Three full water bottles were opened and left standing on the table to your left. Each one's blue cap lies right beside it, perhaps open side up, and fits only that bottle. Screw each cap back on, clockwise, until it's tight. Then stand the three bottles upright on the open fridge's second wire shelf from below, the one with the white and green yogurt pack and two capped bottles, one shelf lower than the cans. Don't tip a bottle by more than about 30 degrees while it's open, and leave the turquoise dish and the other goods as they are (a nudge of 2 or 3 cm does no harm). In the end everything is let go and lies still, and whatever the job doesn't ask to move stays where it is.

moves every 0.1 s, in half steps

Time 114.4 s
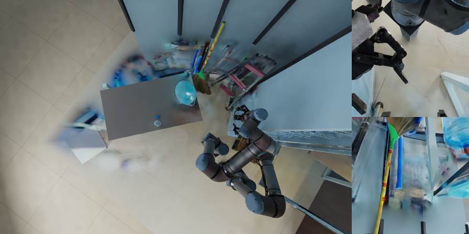C584 R630809274459539582410499456087 L622780274501600500402501519050

R394524526510458503500
R437514513507474502500
R468506507503486500500
R485502504503494500500
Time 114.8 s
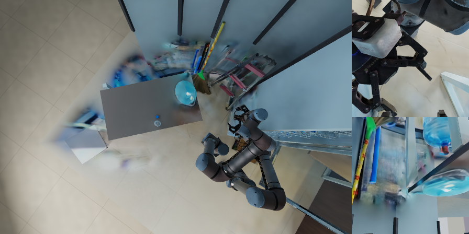C584 R620811276448536577417499444087 L622780274501600500402501519050

R492500503
R497500502
hold
hold
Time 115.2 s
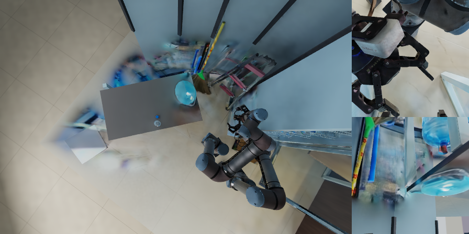C584 R619811276447536577418500443087 L622780274501600500402501519050

hold
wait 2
L498500504
L494496515500494500500
L483492533500484500500
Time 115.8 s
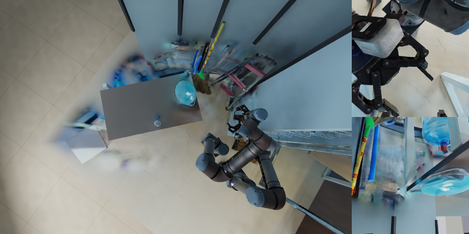C584 R619811276447536577418500443087 L622780274501600500402501518050

L471488558500474500500
L453482584500464500500
L430482609500452500500
L401482631500444500500
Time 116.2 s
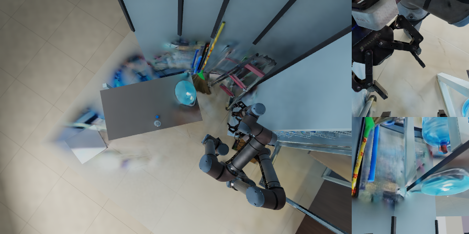C584 R619811276447536577418500443087 L617778283501600500400501505050

L369486648500434500500
L330492660500426500500
L287500663500420500500
L323504623500438500500
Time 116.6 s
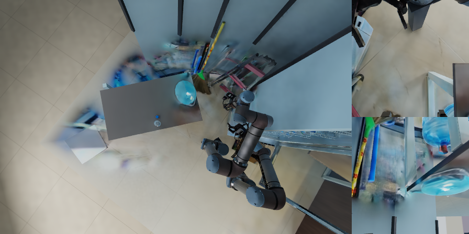C584 R620811276447536577418500443087 L599777301500600500403500476050

L285512617500434500500
L247522603500430500500
L290520578501444502500
L241532567501436502500
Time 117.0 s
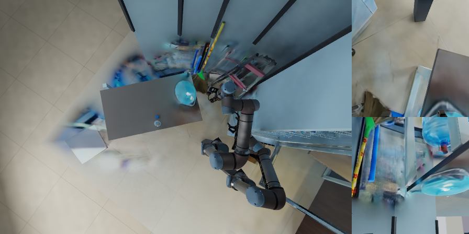C584 R620811276447536577418500443087 L573779314500600500413500451050

L303526542501454502500
L251538530500444500500
L200550506500434500500
L246544498500446500500
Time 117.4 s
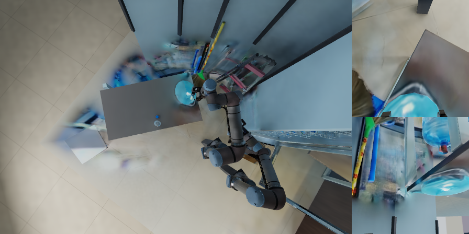C584 R620811276447536577418500443087 L544783319500600500427500432050

L204556470500438500500
L279544468500454500500
L239558438500446500500
L303544447500460500500
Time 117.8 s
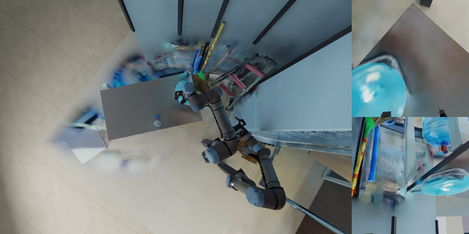C584 R620811276447536577418500443087 L513789315500600500444500417050

L259558413500452500500
L317546429500464500500
L278560395500456500500
L257570364500450500500
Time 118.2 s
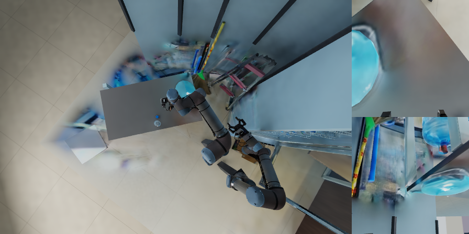C584 R620811276447536577418500443087 L488796305500600500459500409050

L302558383500460500500
L293566359500458500500
L306568349500458500500
L316568342500460500500
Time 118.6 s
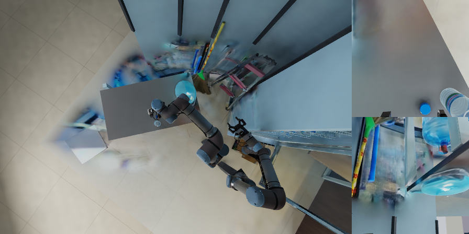C584 R620811276447536577418500443087 L463804289500600500477500403050

L338562352500464500500
L379548381501472502500
L421532420501482502500
L455518454501490502500
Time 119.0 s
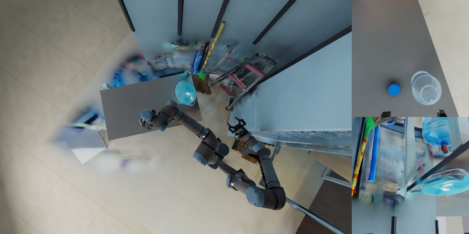C584 R620811276447536577418500443087 L447810274500600500489500401050

L476510475
L487504490
L494502495
hold
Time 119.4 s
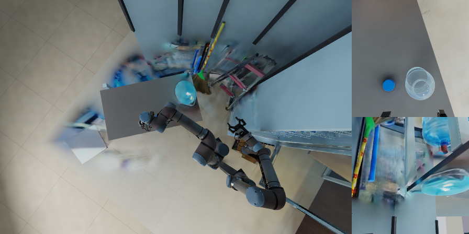C584 R620811276447536577418500443087 L445811271500600500491500400050

hold
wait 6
L503512500
L508540497
L516578488
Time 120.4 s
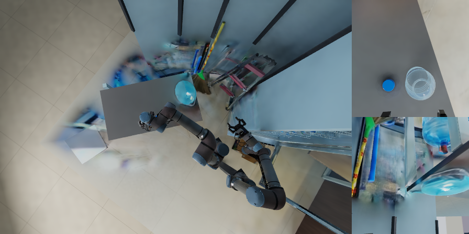C584 R620811276447536577418500443087 L445813271500600500491500400050

L524610479
L532624473
L532612473
L526580478
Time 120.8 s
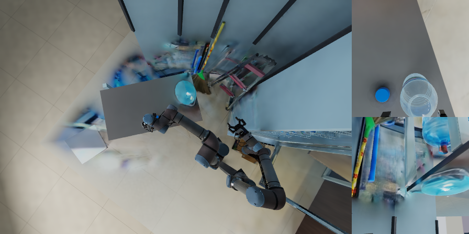C584 R620811276447536577418500443087 L448826269500600500490500400050

L517548482
L509524488
L504512492
L502504493
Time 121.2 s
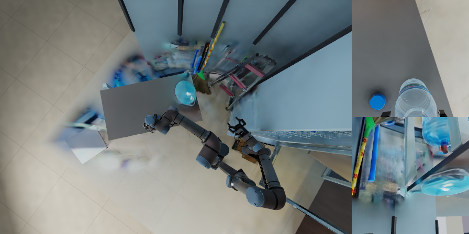C584 R620811276447536577418500443087 L449830268500600500490500400050

L501502494
L499500496
hold
hold
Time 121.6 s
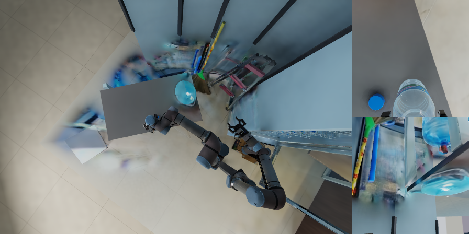C584 R620811276447536577418500443087 L449831268500600500491500400050

hold
hold
hold
L501500502500500500460
L501500502500500500460
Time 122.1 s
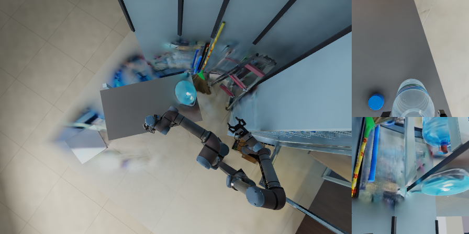C584 R620811276447536577418500443087 L449831267500600500491500400050

L501500502500500500460
hold
L501500502500500500462
L501500502500500500471
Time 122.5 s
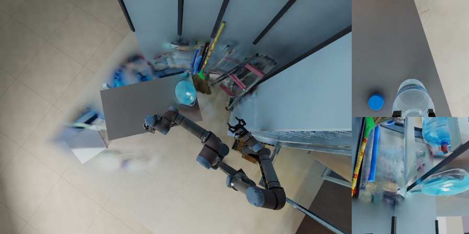C584 R620811276447536577418500443087 L449831267500600500491500400028

L500500500500500500471
L500500500500500500471
L508460501
L516418501
L516420501
L511434501
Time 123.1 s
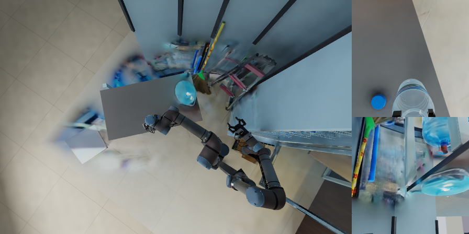C584 R620811276447536577418500443087 L451824268500600500491500400028

L507460500
L503478500
L500488500
L500492500
